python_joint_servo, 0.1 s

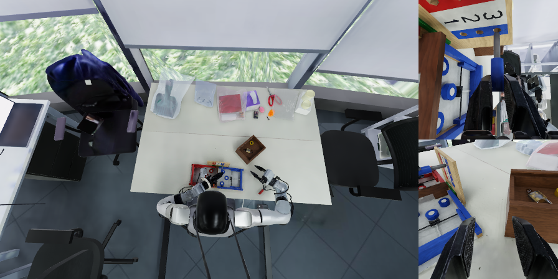R joints -15 -85 58 20 92 -46 63, 251 -242 93, 59 77 -23, 79 -61 -2, 38. L joints -16 40 -57 -38 -104 -13 20, 216 -52 92, 61 -77 -19, 0 -25 97, 13. Camera 70 26 1122, 32 0 -95, 5 -100 1
right.servo_j([-0.266, -1.491, 1.012, 0.356, 1.604, -0.804, 1.097])
right.gripper.move(0.038)
left.servo_j([-0.282, 0.705, -0.988, -0.659, -1.819, -0.232, 0.348])
left.gripper.move(0.013)

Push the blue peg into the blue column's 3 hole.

right.gripper.move(0.039)
left.servo_j([-0.280, 0.693, -0.966, -0.648, -1.828, -0.211, 0.352])
left.gripper.move(0.000)
